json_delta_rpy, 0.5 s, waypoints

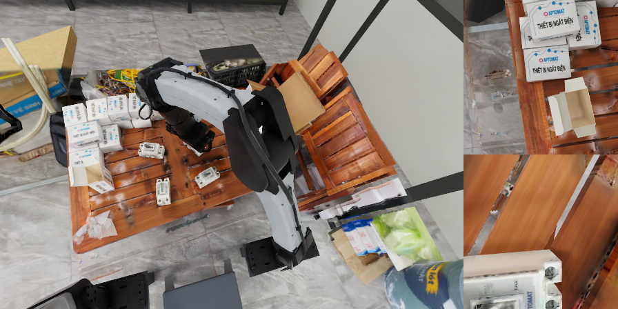R 348 -52 61, -1 -34 -94, -77 -59 22, 87. L 276 277 306, 48 -1 -88, 0 -100 1, 98. Camera 47 -5 583, 40 -24 -88, -24 -96 15

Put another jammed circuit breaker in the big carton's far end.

{"right": {"position": {"x": 1.2, "y": 1.6, "z": 1.2}, "rotation": {"roll": 0.1, "pitch": 0.1, "yaw": 0.4}, "grip": 0.90}, "left": {"rotation": {"roll": 0.0, "pitch": -0.1, "yaw": 0.0}}}
